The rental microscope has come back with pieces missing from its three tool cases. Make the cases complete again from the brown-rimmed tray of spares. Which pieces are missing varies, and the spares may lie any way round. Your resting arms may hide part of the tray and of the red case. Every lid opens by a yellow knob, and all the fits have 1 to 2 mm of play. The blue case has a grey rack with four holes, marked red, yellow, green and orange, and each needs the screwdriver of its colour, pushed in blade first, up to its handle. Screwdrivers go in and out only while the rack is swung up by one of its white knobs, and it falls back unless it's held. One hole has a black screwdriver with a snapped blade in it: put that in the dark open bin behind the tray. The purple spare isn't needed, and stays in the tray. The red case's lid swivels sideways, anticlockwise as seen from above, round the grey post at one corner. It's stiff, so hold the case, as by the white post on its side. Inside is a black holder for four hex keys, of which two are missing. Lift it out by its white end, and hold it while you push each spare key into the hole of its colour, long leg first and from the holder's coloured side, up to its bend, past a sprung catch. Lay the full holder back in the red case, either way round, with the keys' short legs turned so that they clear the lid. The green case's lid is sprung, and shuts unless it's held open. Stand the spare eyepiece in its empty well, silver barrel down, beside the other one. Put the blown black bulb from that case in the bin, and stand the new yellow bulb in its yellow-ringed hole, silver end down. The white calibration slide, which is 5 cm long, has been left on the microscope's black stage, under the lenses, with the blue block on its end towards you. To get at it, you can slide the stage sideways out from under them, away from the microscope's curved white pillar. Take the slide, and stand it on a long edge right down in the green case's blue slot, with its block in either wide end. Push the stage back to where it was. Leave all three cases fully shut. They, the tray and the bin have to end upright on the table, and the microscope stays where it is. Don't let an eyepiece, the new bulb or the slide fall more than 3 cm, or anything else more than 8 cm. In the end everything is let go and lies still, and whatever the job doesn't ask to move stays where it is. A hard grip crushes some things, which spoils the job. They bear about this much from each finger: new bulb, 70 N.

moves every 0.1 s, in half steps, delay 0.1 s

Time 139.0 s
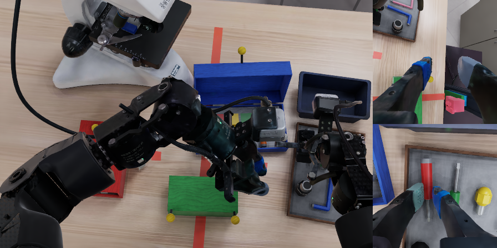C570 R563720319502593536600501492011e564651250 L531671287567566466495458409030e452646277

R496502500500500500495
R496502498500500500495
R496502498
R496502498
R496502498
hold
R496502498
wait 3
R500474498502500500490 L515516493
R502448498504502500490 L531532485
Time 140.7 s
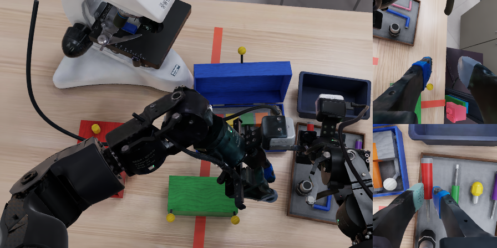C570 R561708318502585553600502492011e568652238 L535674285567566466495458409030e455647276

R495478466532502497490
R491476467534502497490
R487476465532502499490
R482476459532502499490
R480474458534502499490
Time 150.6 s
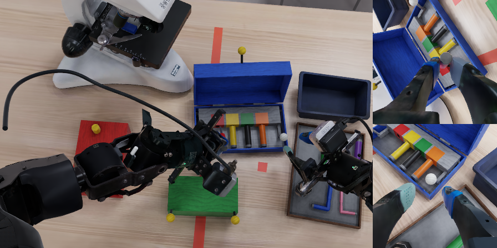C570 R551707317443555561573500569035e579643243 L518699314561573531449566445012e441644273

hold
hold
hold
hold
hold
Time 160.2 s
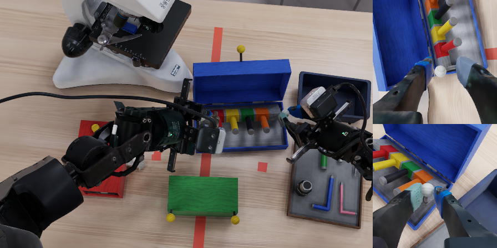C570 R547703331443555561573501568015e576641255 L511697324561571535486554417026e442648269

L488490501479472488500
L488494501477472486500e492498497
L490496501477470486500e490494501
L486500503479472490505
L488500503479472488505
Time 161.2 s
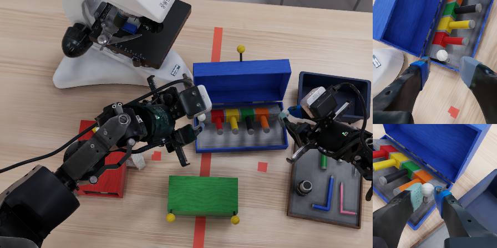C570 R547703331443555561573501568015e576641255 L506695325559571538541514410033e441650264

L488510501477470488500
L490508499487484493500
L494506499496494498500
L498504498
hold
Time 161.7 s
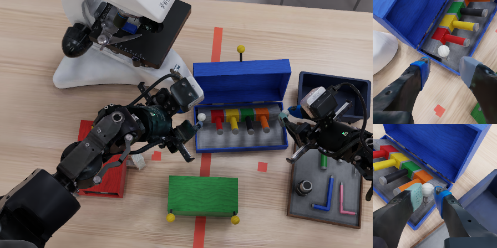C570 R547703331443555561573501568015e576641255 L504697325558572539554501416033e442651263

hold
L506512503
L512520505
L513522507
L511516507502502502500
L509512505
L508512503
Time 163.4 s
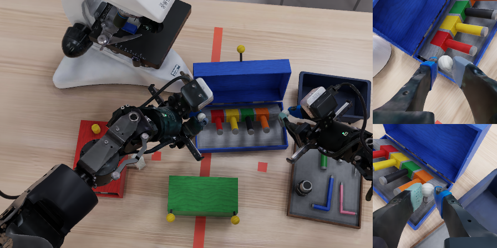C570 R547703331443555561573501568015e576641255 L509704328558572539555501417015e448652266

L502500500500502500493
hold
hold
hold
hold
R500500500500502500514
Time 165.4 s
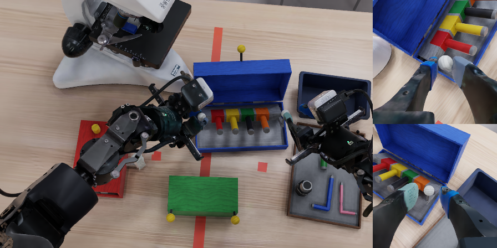C570 R548694327454551573584497554027e583638244 L509704328558572538554501416015e448652266

R455522472503536506500
R443522471503534508500
R445526473505534508500
R446526475505532508500
R460520482503520508500
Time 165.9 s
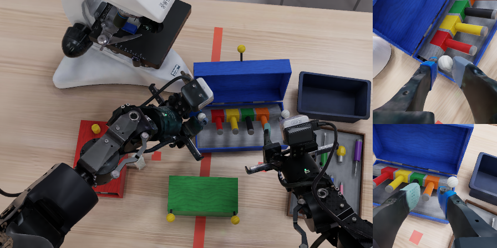C570 R541698322481546587597497523024e576646238 L509704328558572538554501416015e448652266

R469522487501512506500
R483524491502512502500
R483524491502510502500
R483520493500508502500
R488518495500506500500
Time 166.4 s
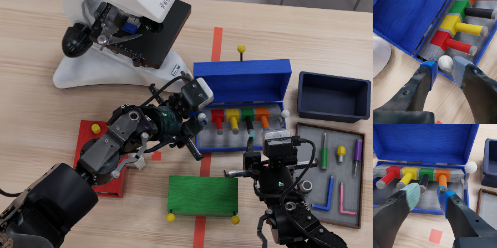C570 R535702320490544589599500512024e568651236 L509704328558572538554501416015e448652266

R488516495502506500500
R487516493500506502500e469514489
R487516493500506502500e469514487
R491514493498506502500
R491510495
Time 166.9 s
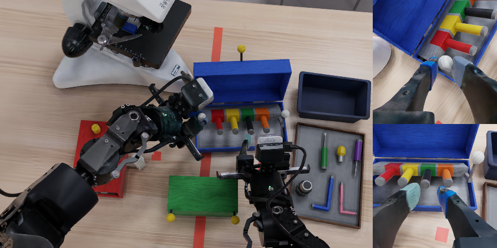C570 R534706319494543590600500506024e563654235 L509704328558572538554501416015e448652266

R496502500
hold
hold
hold
R499504510502502500495
R498510518502502500495
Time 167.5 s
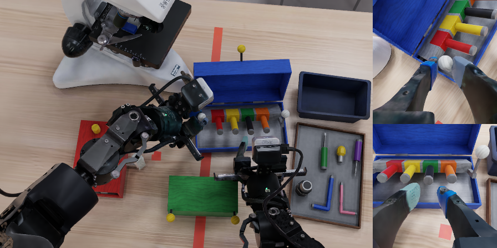C570 R533707319495544590600500505023e562655235 L509704328558572538554501416015e448652266

R496510522
R496502520
R497500516
R497502516
R497502516
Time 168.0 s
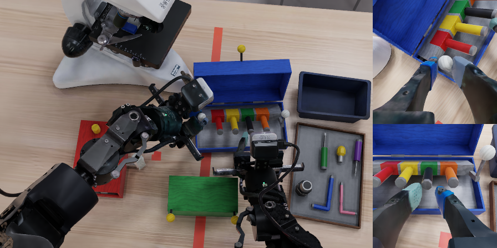C570 R533709322496544590600499505019e559656237 L509704328558572538554501416015e448652266

R497502516
R497502516e483504508
R497502512e484504503
R497502506
R496502500
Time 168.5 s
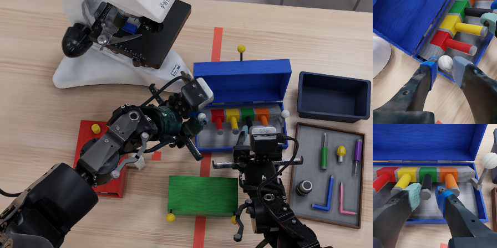C570 R533710326496542590600500504019e557656239 L509704328558572538554501416015e448652266

R498500500500500500487
R500500500500500500487
R498500500500500502494
R500500500500500500495
R500500500500500500495
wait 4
R501492490
R500486480
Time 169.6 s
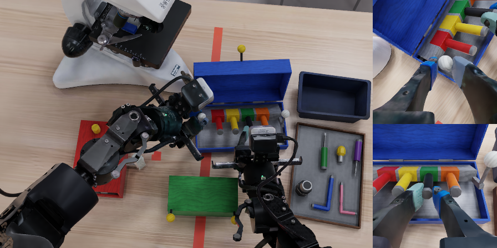C570 R532710325496543590600500504011e557656239 L509704328558572538554501416015e448652266

R502480474
R502478474
R507452471
R515432465496500498490
R537426491490502499490
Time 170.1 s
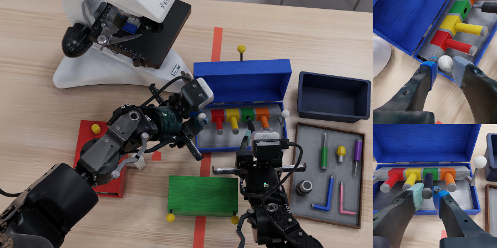C570 R533702320497543590600501503011e561655234 L509704328558572538554501416015e448652266

R558434515482506500490e537480493
R572444536482510498490e525486508
R564450542486508499490
R549466534488506499490
R558474539488508499490
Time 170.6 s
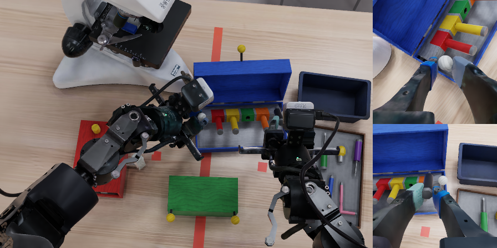C570 R545690323501557582600501498011e570651234 L509704328558572538554501416015e448652266

R562488541482508500490
R558492537486508499490e503496532
R556504539488508499490e495500533
R554522539484508501490
R549524536484508501490
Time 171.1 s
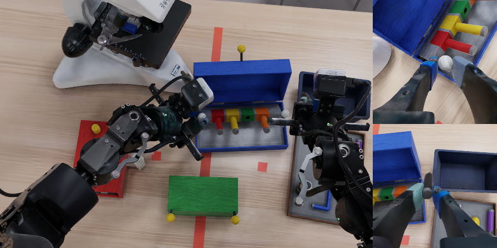C570 R558690331505568573600501493011e571649242 L509704328558572538554501416015e448652266

R546526538488508501490
R537534535488506501490
R526528524492506503490
R510524519
R503530516500500500490
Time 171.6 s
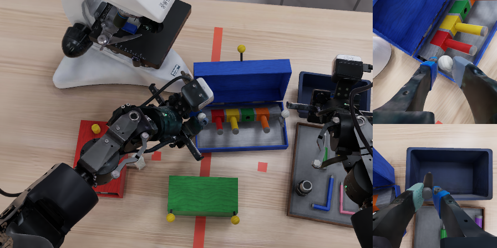C570 R567698337509576565599500487011e569648251 L509704328558572538554501416015e448652266

R503536510
R499520508
R499514508
R499514508
R500518504
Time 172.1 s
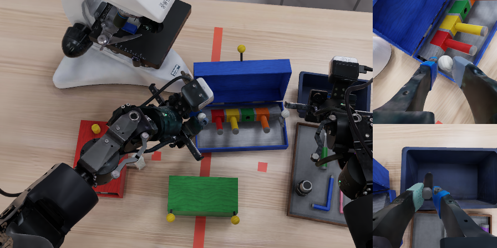C570 R568704339508576565599500487011e567648254 L509704328558572538554501416015e448652266

R498514504
R499512506
R499512506
R499514506
R498508504500500500514
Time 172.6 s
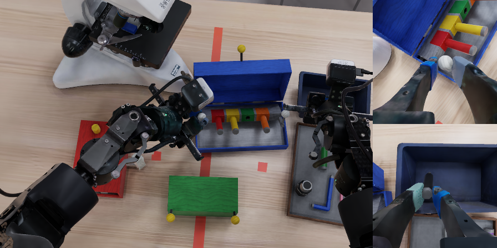C570 R568708340508576564599500487011e565649256 L509704328558572538554501416015e448652266

R498502502498500500512
R498498504500500500509
hold
hold
hold
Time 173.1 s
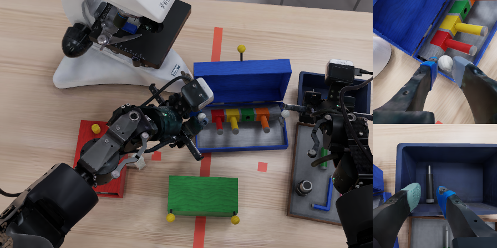C570 R568709341508576564599501486022e564649256 L509704328558572538554501416015e448652266

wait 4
R499462492
R500426482
R507436465506500503500
R515472444509502505500
R515520422505502508500
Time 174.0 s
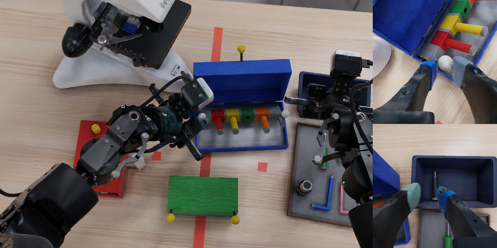C570 R566697338506574567599503487022e569648250 L509704328558572538554501416015e448652266

R515540418507502509500
R511542427505502510500
R509544425503502510500
R508538431507502509500
R510538433505502508500
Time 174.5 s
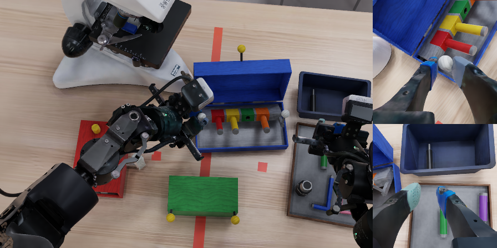C570 R568704323502568573598512486022e572649235 L509704328558572538554501416015e448652266

R508526453
R509520463500502504500
R507514469503502506500
R507518467502502504500
R507516469
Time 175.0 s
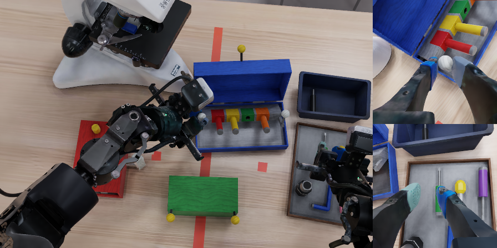C570 R569708314499565576597518486022e572649227 L509704328558572538554501416015e448652266

R508514475500500502500
R506510479502500504500
R508508481
R508510481500502502500
R506508481
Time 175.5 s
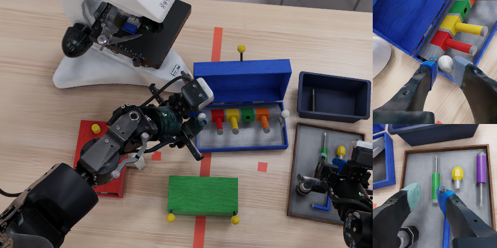C570 R569711310497564577597520487022e572648223 L509704328558572538554501416015e448652266

R507506485500502502500
R505504491
R506502495
R504500498
R504498498
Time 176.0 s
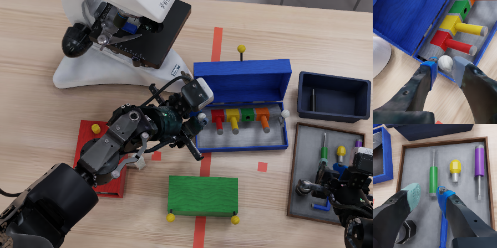C570 R570712308497564577597521486022e572648222 L509704328558572538554501416015e448652266

R504500498
R504500498
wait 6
R500512504500494500500
R501522508500488500500
R503524512500488498500
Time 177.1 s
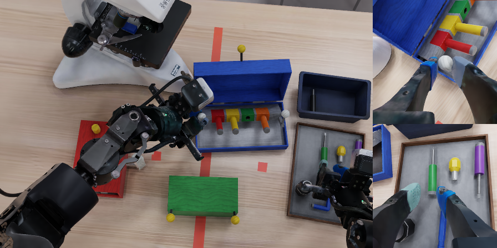C570 R570714307495564577597522489022e572648223 L509704328558572538554501416015e448652266

R499516516502490498500
R497514514502490500500
R495508509
R497508508
R495512509
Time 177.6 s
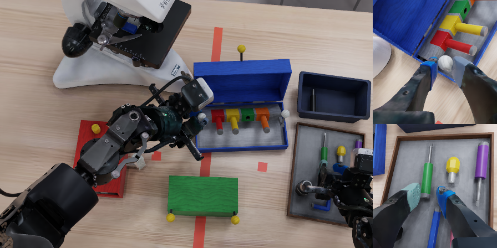C570 R571717309490563577598521495022e572649227 L509704328558572538554501416015e448652266

R493516509
R493512509
R494508505
R492506501
R492506499496498500484
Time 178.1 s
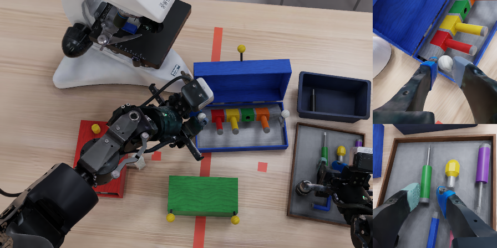C570 R571719311490562578598521495022e571650229 L509704328558572538554501416015e448652266

R492506499496496500484
R492504501498498500492
R494504499498498500495
R496504498498498500495
R498504498498498498495
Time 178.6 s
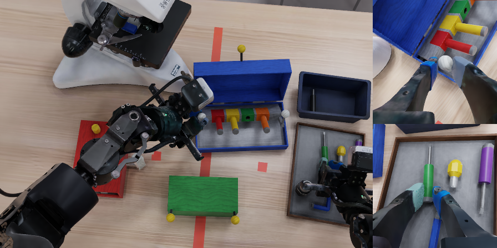C570 R571719311489563577598521496012e571650230 L509704328558572538554501416015e448652266

R498504498
R498502496
hold
hold
hold
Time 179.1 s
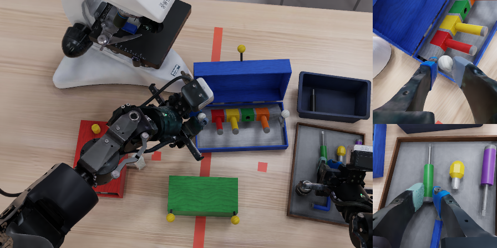C570 R570719311489563577598521497012e571650230 L509704328558572538554501416015e448652266

hold
R498470500
R496438502498500500490
R478410506490500503490
R463398511482500506490
R441394517479498508490
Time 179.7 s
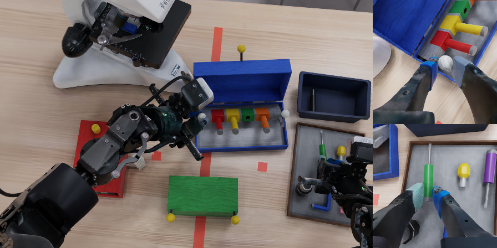C570 R566710310488571570597522494012e574647226 L509704328558572538554501416015e448652266

R440396520479498508490
R436412526481498510490
R436430530481498508490
R456454526489498507490
R451474531489498507490
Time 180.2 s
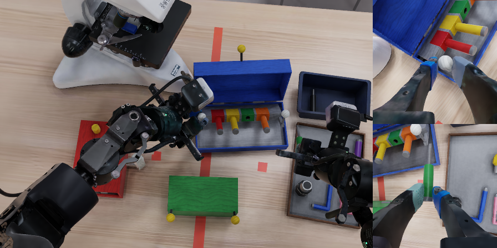C570 R552694309483586548596526488012e577645233 L509704328558572538554501416015e448652266

R440500524477500508490
R432514526477498510490
R445514531485500509490e451524555
R458516526489502507490e453520540
R460514520491502507490
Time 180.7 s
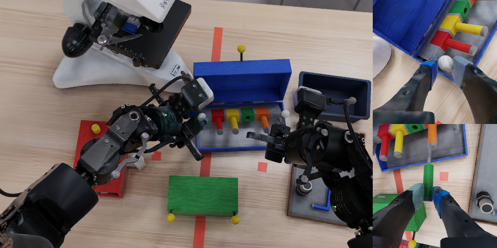C570 R539698311477593529594529484012e570649245 L509704328558572538554501416015e448652266

R474512522494500505490
R484508528498500502490
R490506527
R492502525502500502490
R492502523
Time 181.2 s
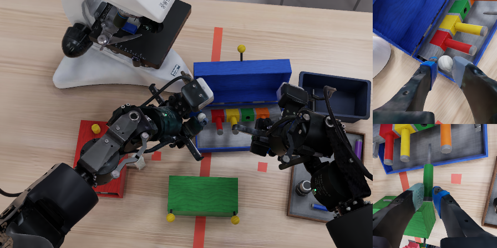C570 R533702313474594522594530482012e565651250 L509704328558572538554501416015e448652266

R494502523502500502490
R492502523
R494500523502502502490
R496496518
R499492516
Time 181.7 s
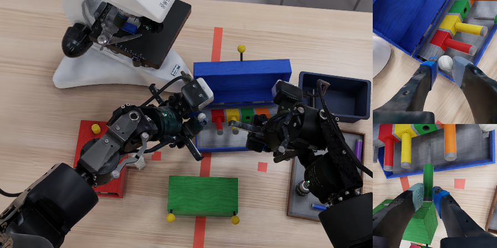C570 R532705315474594520593530481012e562651253 L509704328558572538554501416015e448652266

R501492514
R501492514
R501492514
R501492514
R501494510
R501498506
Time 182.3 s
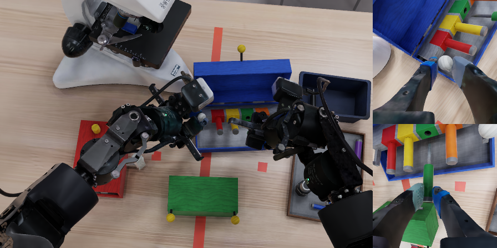C570 R532704316474594521593530481012e562651254 L509704328558572538554501416015e448652266

R500498502
hold
hold
R502500504506502499490
R505498508512502499490
R503502506508502499490
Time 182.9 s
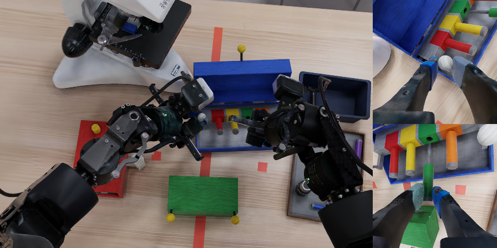C570 R532703318474593525593531482012e562651254 L509704328558572538554501416015e448652266

R500508502
R502506502
hold
hold
hold
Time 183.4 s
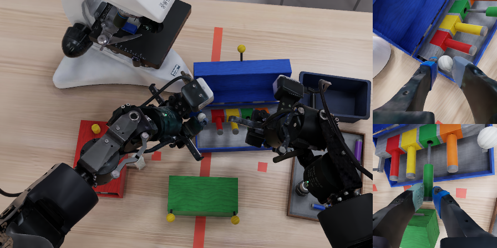C570 R532704318474593527593532482012e562651253 L509704328558572538554501416015e448652266

R500504504
R501506506502502502490
R501504508
R503504508
R501508510
R499508514
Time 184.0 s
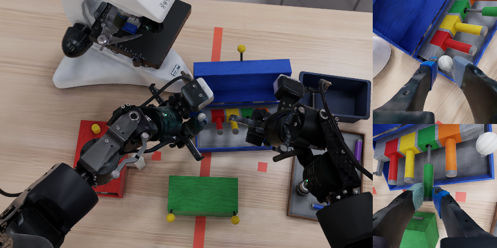C570 R532706320473592528593532481012e561651254 L509704328558572538554501416015e448652266

R499506512
R499506510
R499508512
R501506510
R499506510
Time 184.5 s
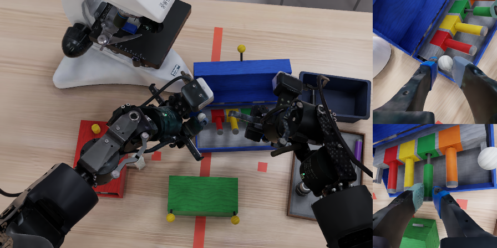C570 R532707322473592528592533481012e559651256 L509704328558572538554501416015e448652266

R499508512
R499506508
R499506508
R499508510
R499506510
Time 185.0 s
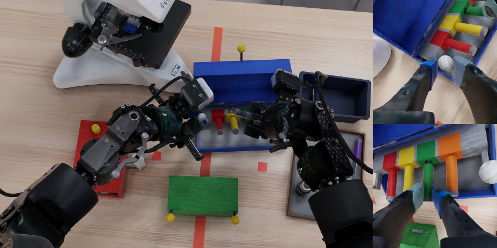C570 R532709325473592529592533481012e558651258 L509704328558572538554501416015e448652266

R498502504
hold
hold
hold
R500500500500498498514
R500500500500498498507
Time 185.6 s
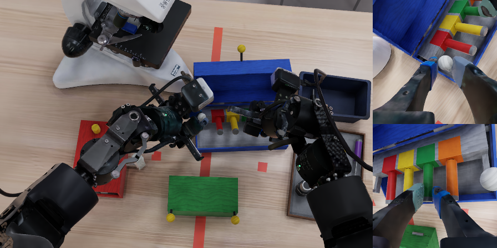C570 R532710325473592528593533481013e557650259 L509704328558572538554501416015e448652266

R500500500500500500505
hold
hold
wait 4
R509476493
R519452486502500500500
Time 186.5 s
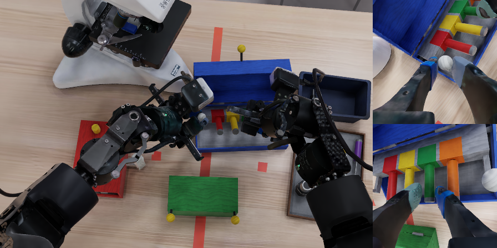C570 R532709325473592528593533481019e558650259 L509704328558572538554501416015e448652266

R534436495513498491500 L499506492
R542436500521496484500 L499512484
R530456501515496487500 L501512484
R510464517515494487500 L501514484
R495458537519494484500 L500516482
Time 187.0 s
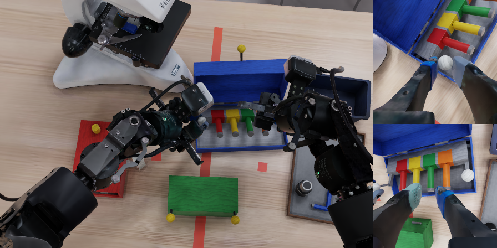C570 R537696326479590538595528487019e564649255 L509705326558572538554501416015e448653265

R488456541519494488500 L501516484
R479458552523492488508 L501518484
R473462559525492484508 L501518484
R472470549519494488505e468500527 L501516486
R473478555519494488506e462500528 L501518486
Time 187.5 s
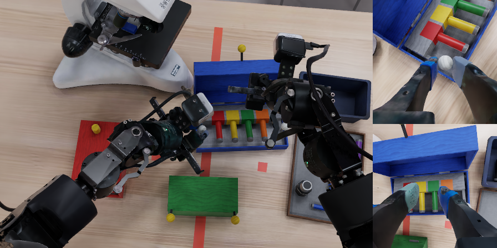C570 R535687337488584552599516496026e562648260 L509708323558572538554501416015e447653263

R468486563523492486505 L503522486
R470488547517492490500 L501518488
R468494547517492488505 L501508494
R471500561525492484505
R472502545517492488500 L500504498
